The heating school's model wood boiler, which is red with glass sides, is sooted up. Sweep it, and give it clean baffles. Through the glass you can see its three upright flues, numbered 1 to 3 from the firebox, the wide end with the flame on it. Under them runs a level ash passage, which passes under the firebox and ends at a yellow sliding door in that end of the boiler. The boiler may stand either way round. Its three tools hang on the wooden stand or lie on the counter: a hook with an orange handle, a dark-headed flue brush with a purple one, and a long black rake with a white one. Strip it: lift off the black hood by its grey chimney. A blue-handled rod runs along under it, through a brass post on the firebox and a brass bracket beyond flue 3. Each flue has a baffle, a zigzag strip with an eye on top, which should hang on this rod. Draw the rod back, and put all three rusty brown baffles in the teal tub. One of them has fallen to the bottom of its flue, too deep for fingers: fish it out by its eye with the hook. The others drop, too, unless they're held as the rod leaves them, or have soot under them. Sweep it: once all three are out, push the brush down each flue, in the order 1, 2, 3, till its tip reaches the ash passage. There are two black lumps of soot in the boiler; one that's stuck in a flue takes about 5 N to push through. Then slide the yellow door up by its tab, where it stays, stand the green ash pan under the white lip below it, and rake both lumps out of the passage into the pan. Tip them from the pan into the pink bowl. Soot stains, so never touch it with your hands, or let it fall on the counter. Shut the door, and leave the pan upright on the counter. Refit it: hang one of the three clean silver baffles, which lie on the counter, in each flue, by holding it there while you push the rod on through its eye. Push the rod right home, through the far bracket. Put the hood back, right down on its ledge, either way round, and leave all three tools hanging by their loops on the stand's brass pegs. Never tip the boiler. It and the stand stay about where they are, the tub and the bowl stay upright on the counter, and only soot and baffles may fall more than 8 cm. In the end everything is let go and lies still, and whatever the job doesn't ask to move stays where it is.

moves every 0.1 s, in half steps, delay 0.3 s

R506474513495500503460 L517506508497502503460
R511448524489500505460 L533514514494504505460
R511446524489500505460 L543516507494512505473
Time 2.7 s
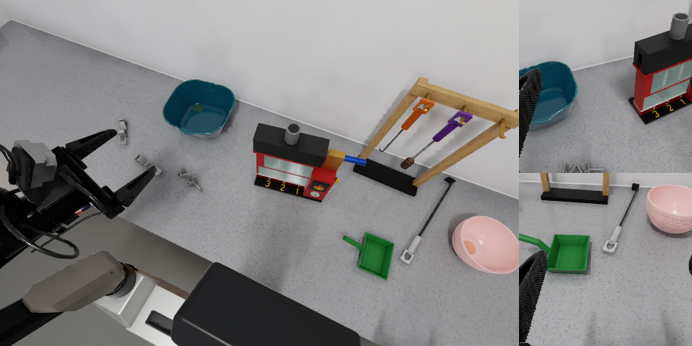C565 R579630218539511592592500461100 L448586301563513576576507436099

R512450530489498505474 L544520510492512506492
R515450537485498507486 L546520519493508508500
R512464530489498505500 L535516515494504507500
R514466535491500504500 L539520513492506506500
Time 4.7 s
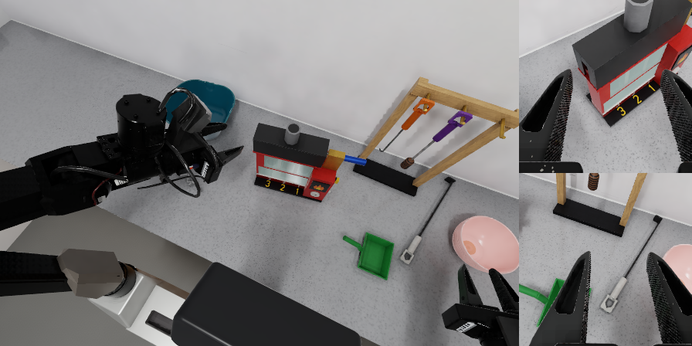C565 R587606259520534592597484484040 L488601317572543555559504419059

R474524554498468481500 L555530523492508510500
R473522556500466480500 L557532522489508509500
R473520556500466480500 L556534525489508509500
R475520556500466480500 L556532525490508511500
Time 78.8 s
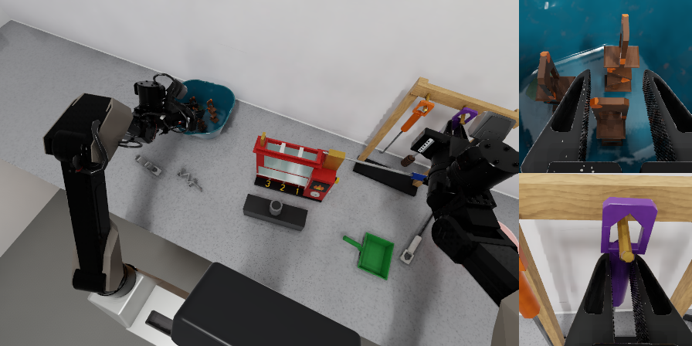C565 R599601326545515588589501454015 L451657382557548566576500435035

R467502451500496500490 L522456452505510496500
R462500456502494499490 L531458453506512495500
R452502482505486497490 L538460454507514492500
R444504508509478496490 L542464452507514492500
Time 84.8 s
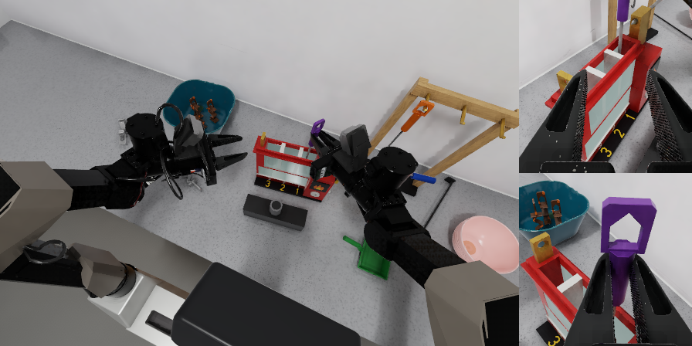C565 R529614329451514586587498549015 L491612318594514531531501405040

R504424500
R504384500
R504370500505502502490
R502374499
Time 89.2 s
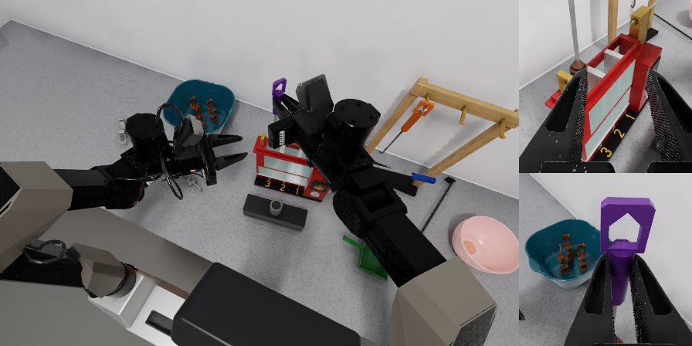C565 R507593336451513586587501549015 L491612318594514531531501405040

R502564504
R503566503
R505570502
R507570501
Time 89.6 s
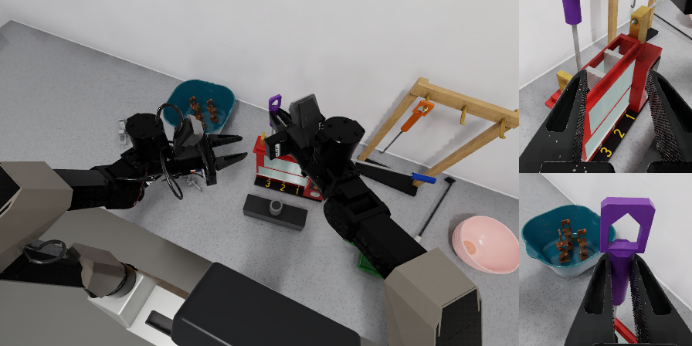C565 R506603335451515586587500549015 L491612318594514531531501405040

R504570500
R505550502
R505522502
R505472502
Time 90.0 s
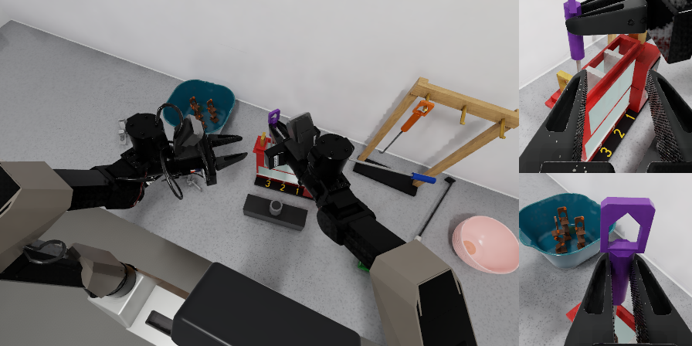C565 R506614335452514586587500549015 L491612318594514531531501405040

R504430500
R509394500
R506376499506500504490
R507376497507500506490
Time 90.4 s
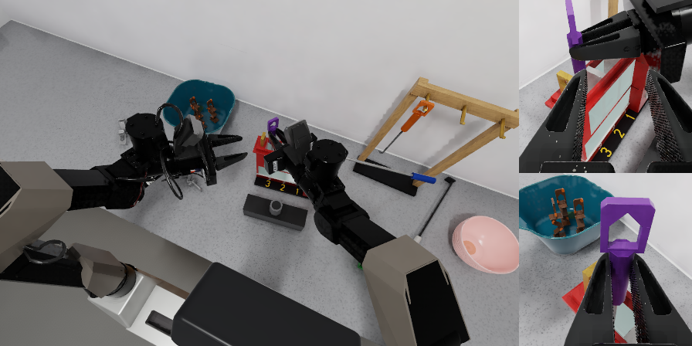C565 R507619336452519586587500549015 L491612318594514531531501405040

R510384498505502506490
R508400498503502505490
R504410500
R503446501
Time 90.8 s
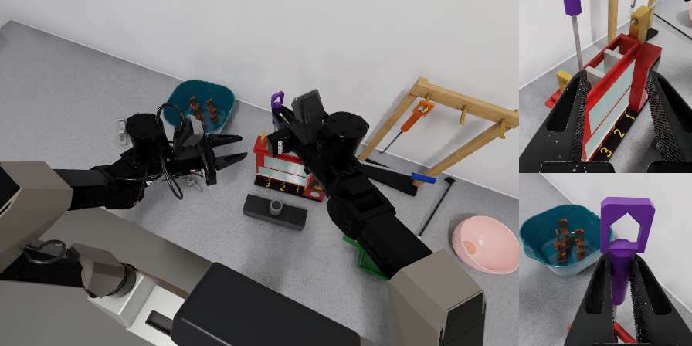C565 R508598336452516586587500549015 L491612318594514531531501405040

R501484502
R501508502
R502508504
R502504504
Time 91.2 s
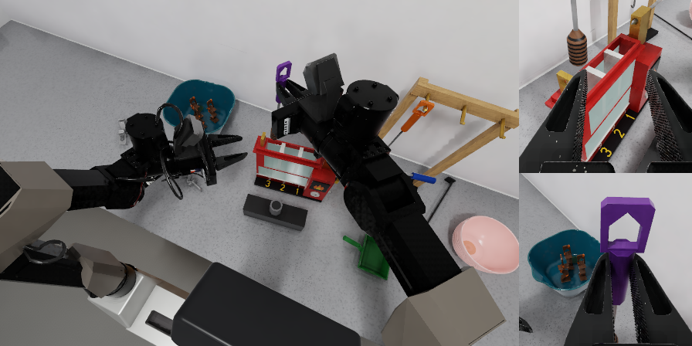C565 R509582335452512587587501549015 L491612318594514531531501405040

hold
hold
hold
hold
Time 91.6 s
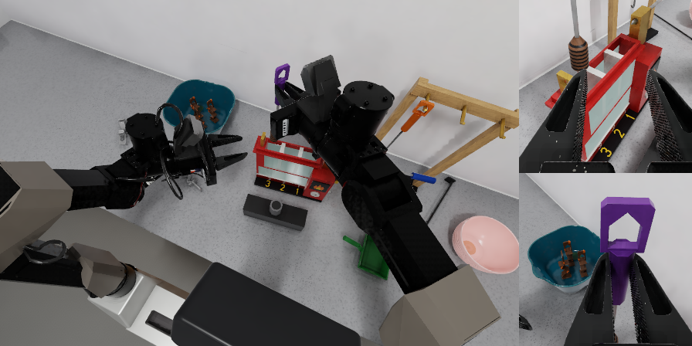C565 R508584336452514586587501549015 L491612318594514531531501405040

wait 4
R525498497501510497490
R548498495502522495490
R558496493504528494490
R562494491507528492490
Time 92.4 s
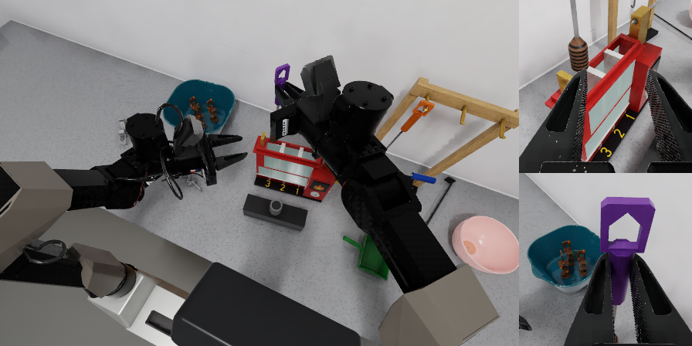C565 R509585336453514587588501547015 L491612318594514531531501405040

R559500490510524493490
R559506490509524496490
R561510489509524496490
R559510489512522497490
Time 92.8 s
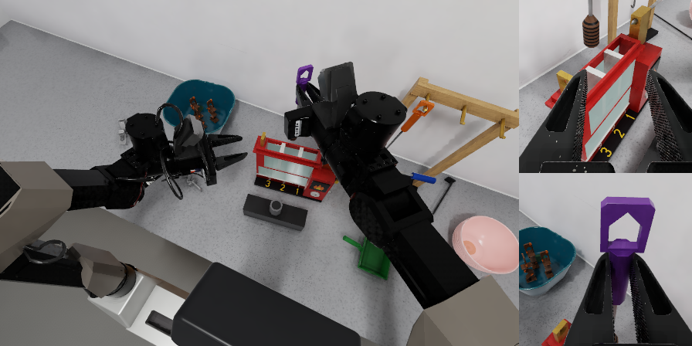C565 R520584335471512595595496530015 L491612318594514531531501405040

R558512487513520499490
R558516487512520501490
R560520486510518502490
R557520485508516503490
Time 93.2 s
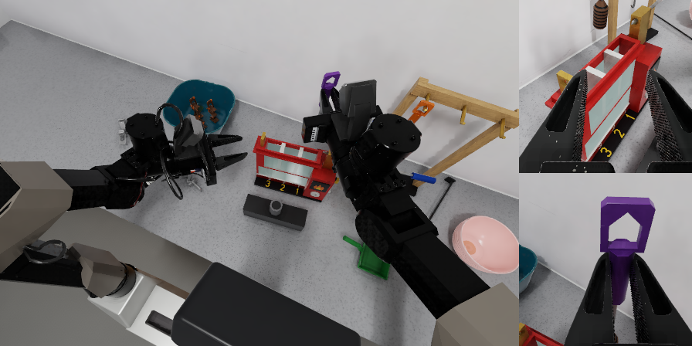C565 R532585333487504599599493513015 L491612318594514531531501405040

R559518484506516504490
R559516484504516505490
R559518484503516505490
R556518483503516505490
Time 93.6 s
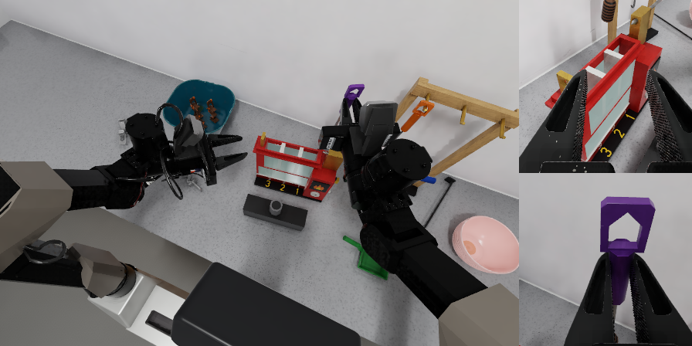C565 R543588331500498600600495500015 L491612318594514531531501405040

R556518483500516504490
R556518483500514504490
R558516482498514505490
R560516481496516506490
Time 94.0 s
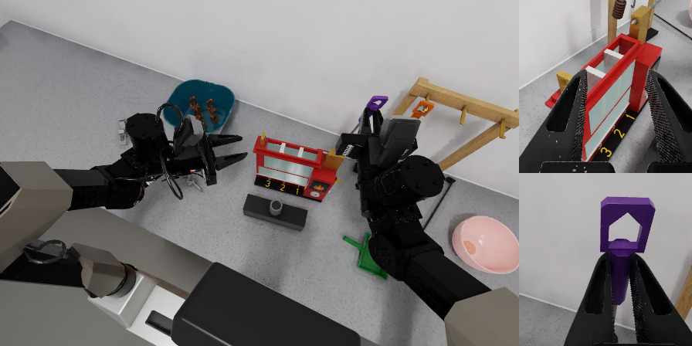C565 R554592328511496599599499489015 L491612318594514531531501405040

R560512481495516504490
R558512482495514503490
R558512482493514503490
R559512480490516502490
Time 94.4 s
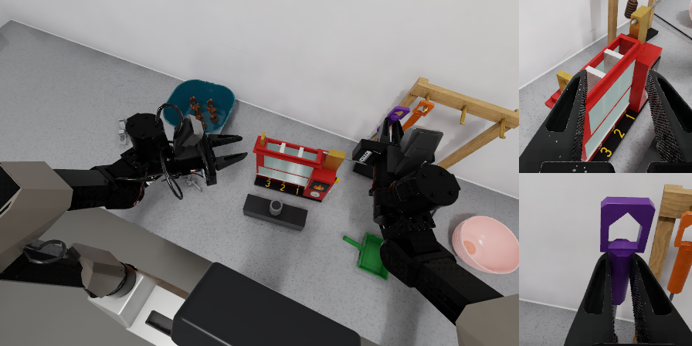C565 R565596325521499598598502479015 L491612318594514531531501405040

R559508480490516502490
R559506480490514502490
R536502488494508501490
R534500487496508500490
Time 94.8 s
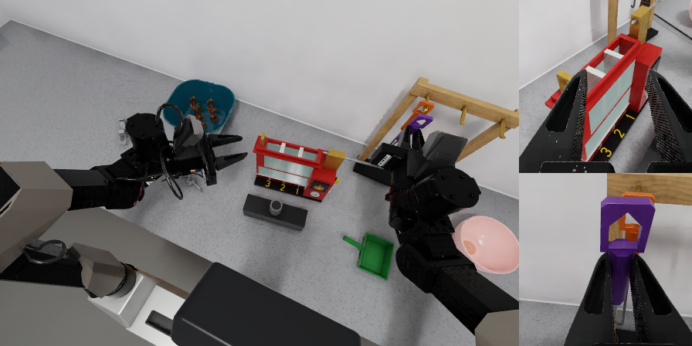C565 R576599322531505595595503469015 L491612318594514531531501405040

R534502489494508501490
R538500487494510501490
R524496491497506499490
R518496492497504499490
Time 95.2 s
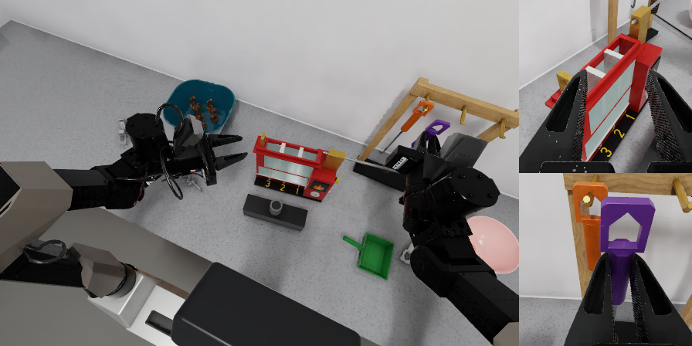C565 R584600319537511592593502463015 L491612318594514531531501405040

R519498493497504499490
R519498493497504499490
R517496494497504499490
R516496492497504499490
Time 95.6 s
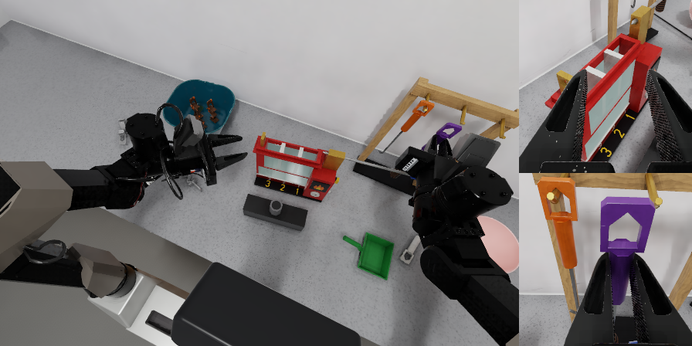C565 R588601317541514590591501459015 L491612318594514531531501405040

R517496494498504501490
R517496494498504501490
R511496495
R505496497
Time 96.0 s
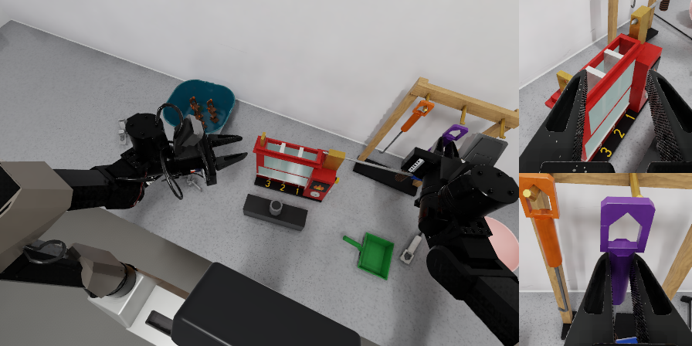C565 R591601317543516589590499457015 L491612318594514531531501405040

R504496498
R504498498
hold
hold
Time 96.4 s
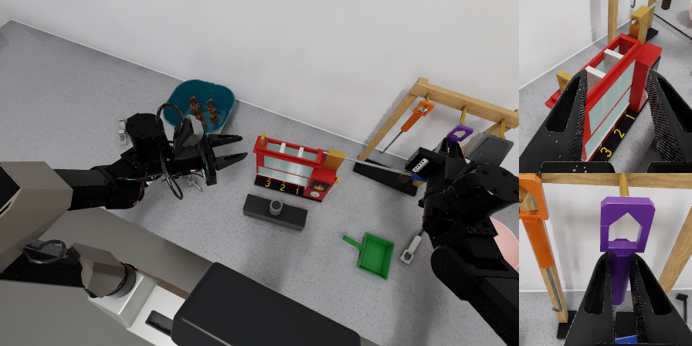C565 R593601316544517588589499455015 L491612318594514531531501405040

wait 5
R507500510502504499490
R514500520503506501490
R517500532
R516506535
R513506527
R510504522
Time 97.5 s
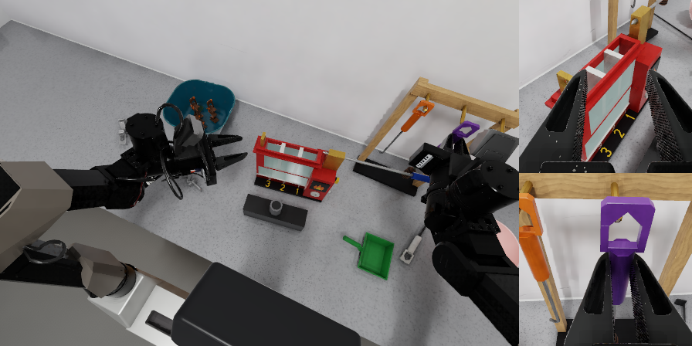C565 R595599318546514587588501453015 L491612318594514531531501405040

R509506520
R508504518
R506504517
R503504512
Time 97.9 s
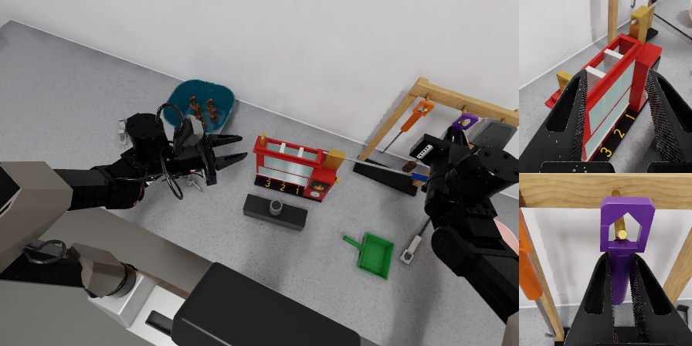C565 R598601323547516587588500453015 L491612318594514531531501405040

R501510506
R500516504
R499518503
R499516503
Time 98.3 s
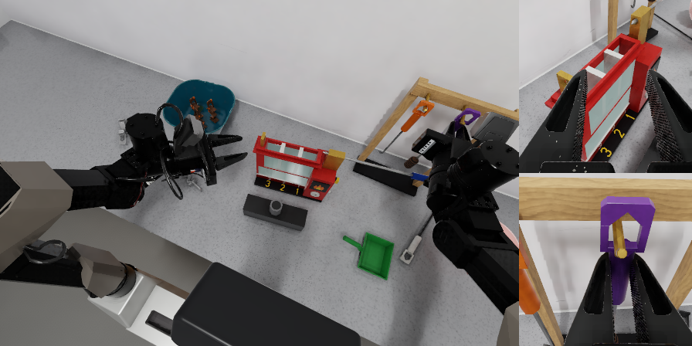C565 R599600325547515587588500452015 L491612318594514531531501405040

R499510503
R499506503500500500518
R498506501500500500518
R498504501498500501513
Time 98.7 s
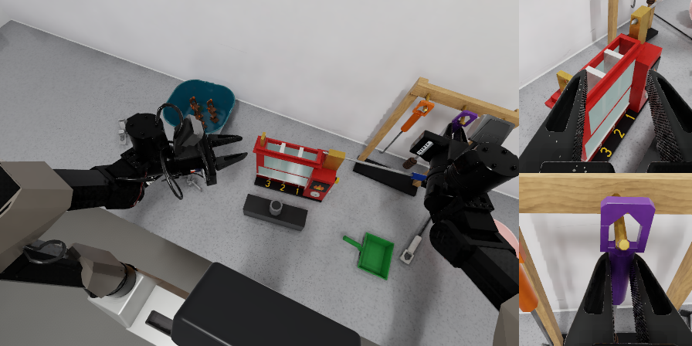C565 R599602325547515587588500452015 L491612318594514531531501405040

R498506501
R498504501
hold
hold
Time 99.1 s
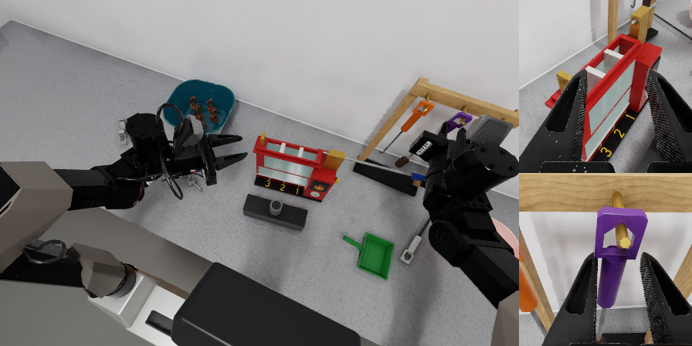C565 R599603325547515587588501452031 L491612318594514531531501405040

hold
hold
hold
hold
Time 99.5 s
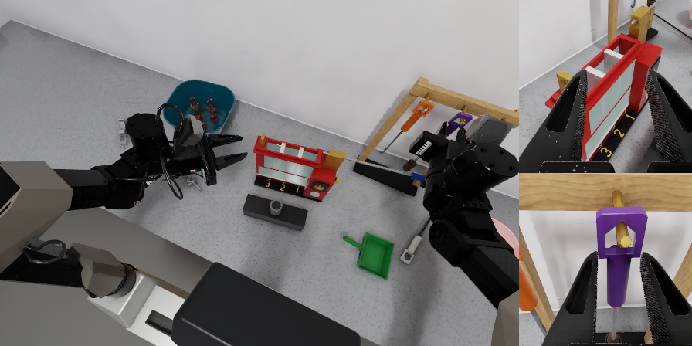C565 R599603325547515587588501452031 L491612318594514531531501405040

hold
hold
hold
hold
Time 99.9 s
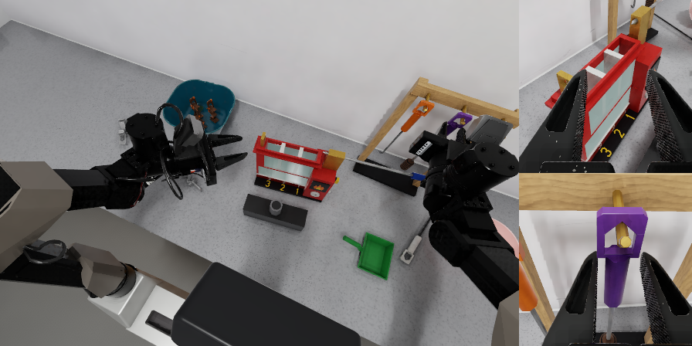C565 R599603325547515587588501452031 L491612318594514531531501405040

hold
R488498479
R476494458
R468496449500496500500
R465498448
R464524459497490499500
R461542472494486501500
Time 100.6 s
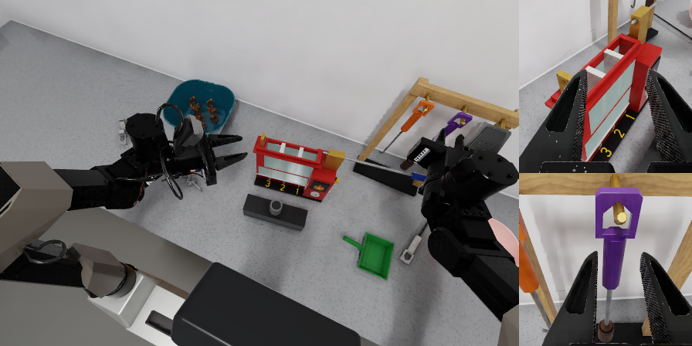C565 R597603321547516587588500452031 L491612318594514531531501405040

R462550475492486502469
R461552478492486502469
R462552480494486501483
R462548480494486501500
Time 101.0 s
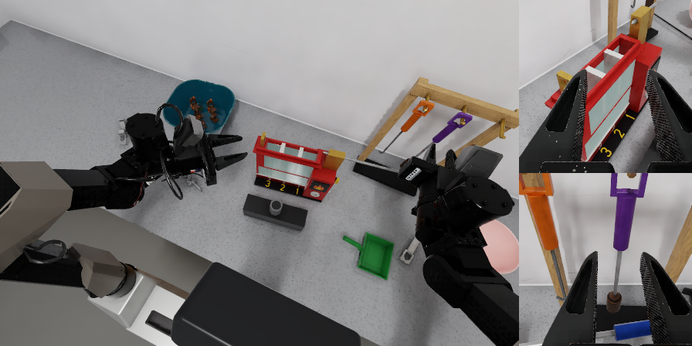C565 R590606313541517589591501458024 L491612318594514531531501405040

R462550480494488501500
R463550482495488503500
R462554484493488503500
R463556486492488502500
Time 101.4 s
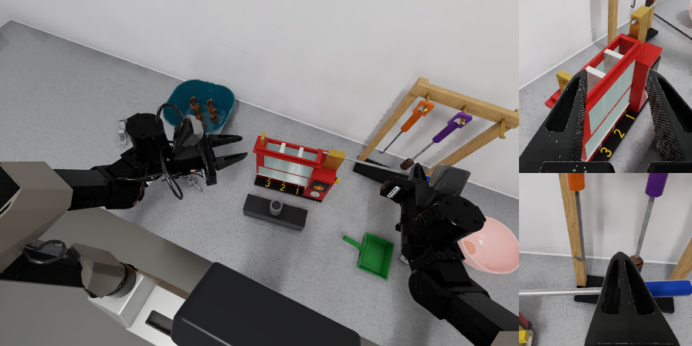C565 R583617310533522592594500466000 L491612318594514531531501405040

R464560493492486502500
R465560496492486502500
R467562500492488502500
R468562502492488502500
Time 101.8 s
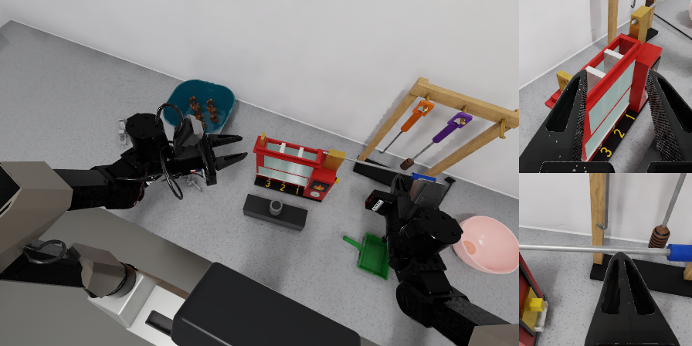C565 R576625307525525594597501474000 L491612318594514531531501405040

R467562504491486500500
R468560506490484498500
R468560508492484497500
R471558509493486499500
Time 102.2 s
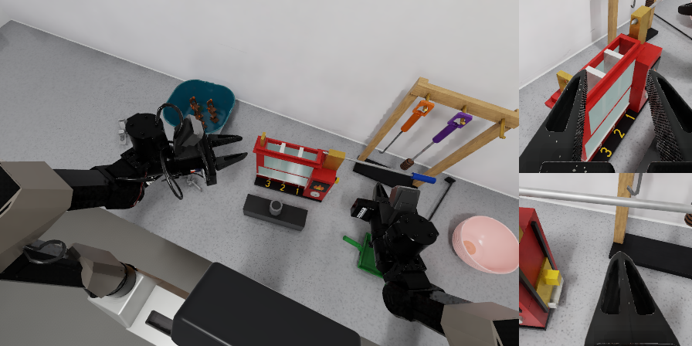C565 R570636308517529594598501482000 L491612318594514531531501405040

R471562509491486500500
R470560512490486498500
R481536507495490498500
R484530508496492500500
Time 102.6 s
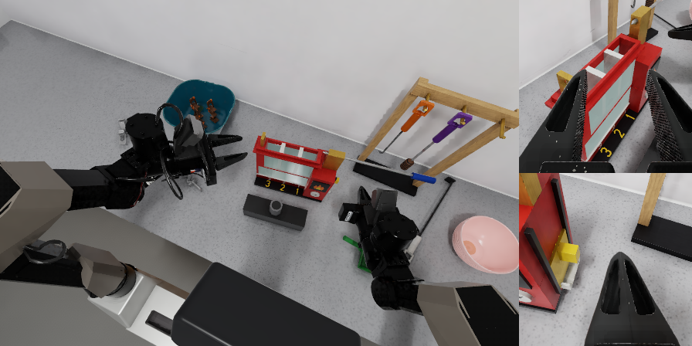C565 R564647310507534594600500492000 L491612318594514531531501405040

R482530508496492500500
R482530508497492499500
R486524504497494499500
R489516505498496501500
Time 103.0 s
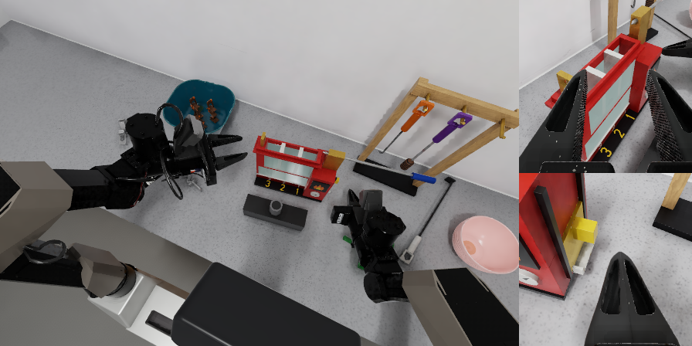C565 R560655311501539592600500499000 L491612318594514531531501405040

R489514505498494501500
R489516505
R491518504497496499500
R490516502
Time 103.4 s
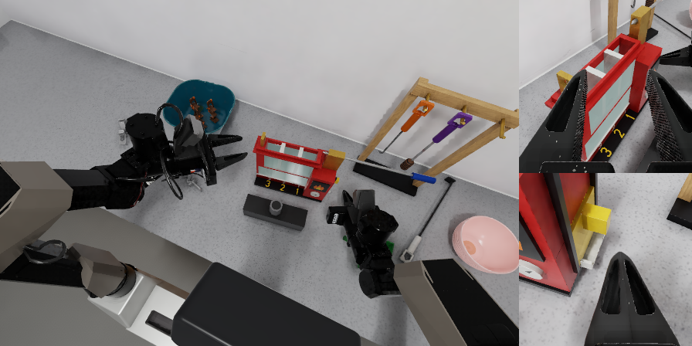C565 R558660312498540591600500502000 L491612318594514531531501405040

R490512502500496500500
R490516502498494501500
R493512503
R499504503
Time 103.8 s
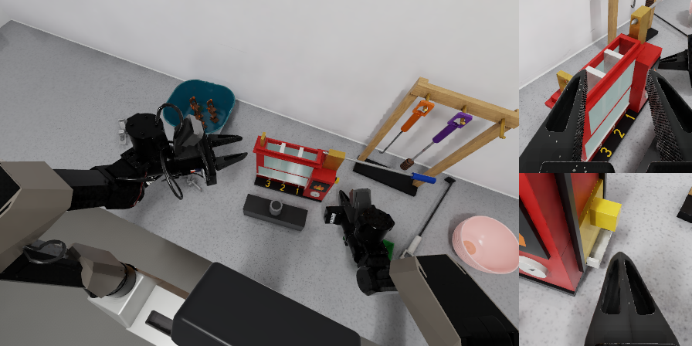C565 R557663313496541591600500504000 L491612318594514531531501405040

hold
hold
hold
R497508512
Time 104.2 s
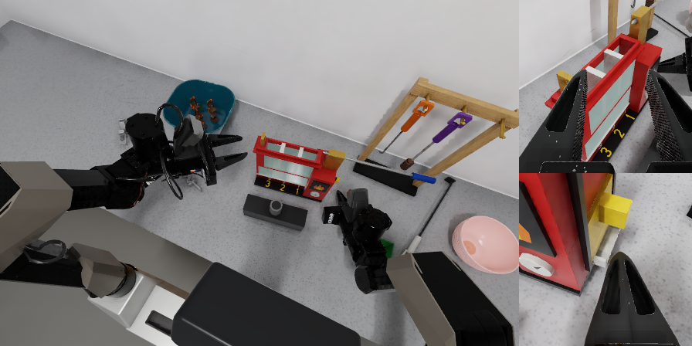C565 R555664313494542591600501506000 L491612318594514531531501405040

R496514526
R497520532
R497520532
R499518531499500498500
R500518533
R501498522502500499500
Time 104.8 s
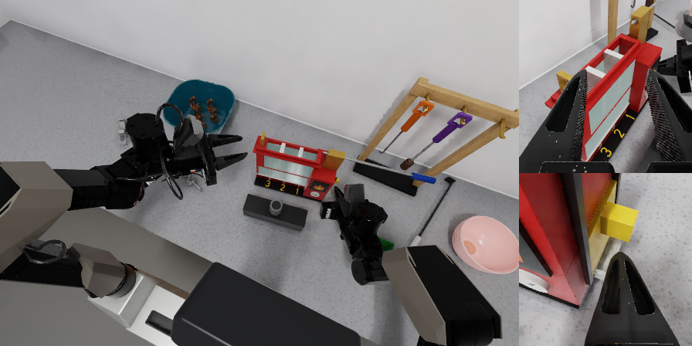C565 R555666318493542591600501507000 L491612318594514531531501405040

R503478507506500499500
R503462501512500501500
R503452501516500501500
R503450501516500501500
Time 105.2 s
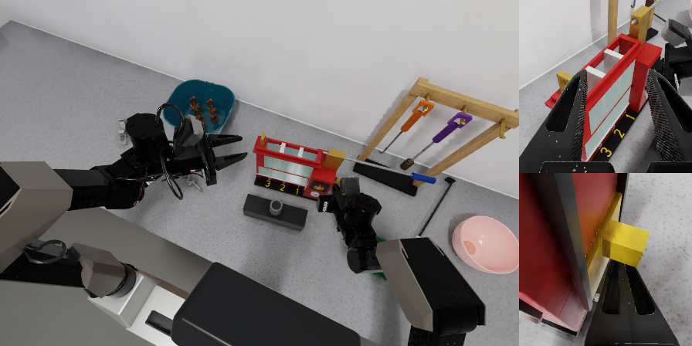C565 R554669323493542590600500507000 L491612318594514531531501405040

R502442504518500501500
R502436504521502502500
R502436504522502501500
R502456504515500500500
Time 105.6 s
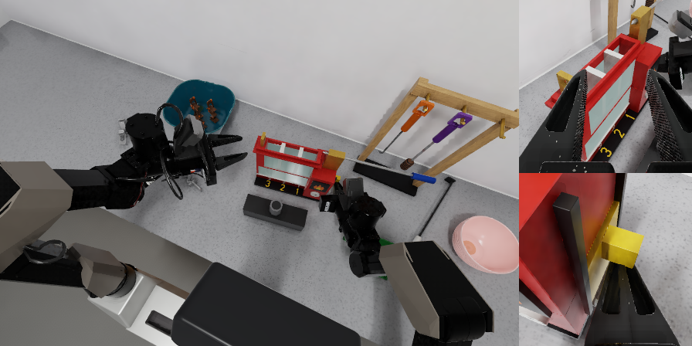C565 R554663322493536593600500508000 L491612318594514531531501405040

R501476502507500501500
R501486502
R501486502
R501486502
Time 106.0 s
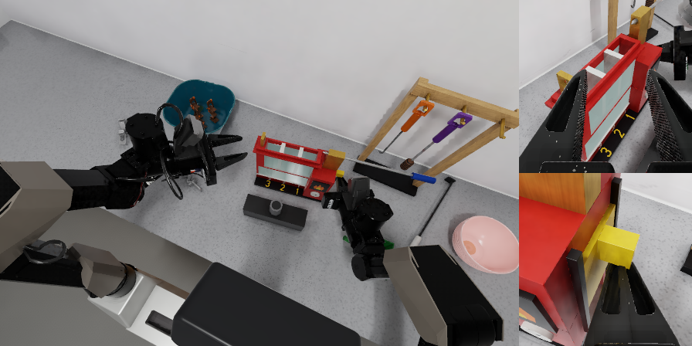C565 R555655323493527596600500507000 L491612318594514531531501405040

R501486502
R501488502
R501492502
R500496500
hold
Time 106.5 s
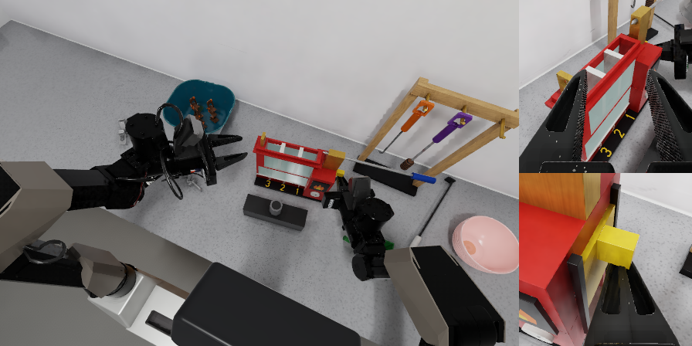C565 R555654323493527596600500507000 L491612318594514531531501405040

hold
hold
hold
R500496500
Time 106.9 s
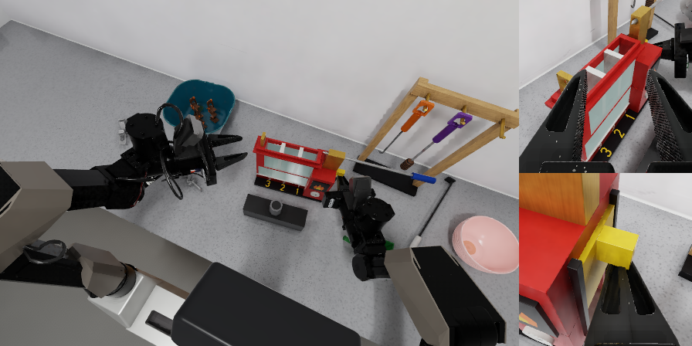C565 R555653323493526596600500507000 L491612318594514531531501405040

R500492500
R500502496
R500514491
R502512471
R503506450
R506502440495506503500
R505498438494512507500
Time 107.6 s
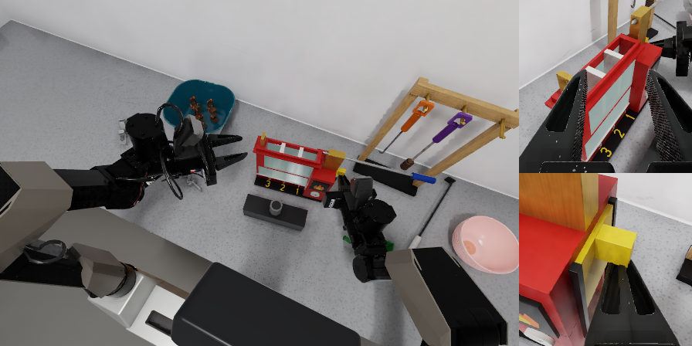C565 R555652322493523597600500507000 L491612318594514531531501405040

R502506446491520513540
R500510456490528518540
R499510463490530518528
R498510466490528518509
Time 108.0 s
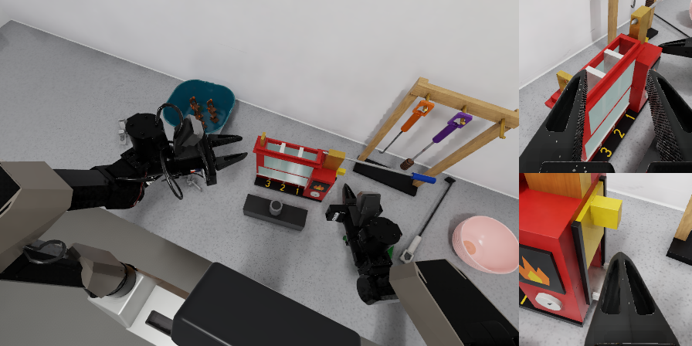C565 R557650312499524597600505500005 L491612318594514531531501405040

R498510468490530518500
R497512470490530518500
R494512472490528518500
R495510474491530515500
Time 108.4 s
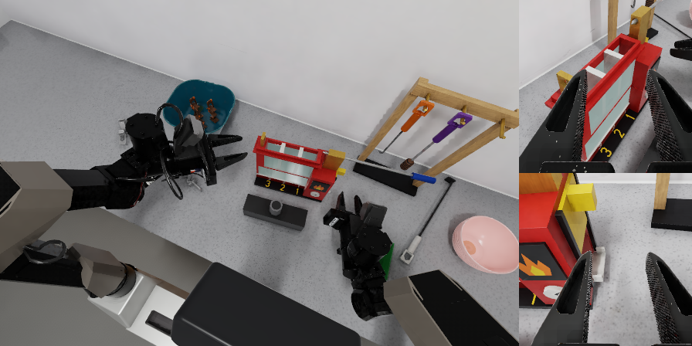C565 R558649305518528594595519476039 L491612318594514531531501405040

R494506477493530514500
R493508479492530517500
R494508478492530517500
R494506478493530514500
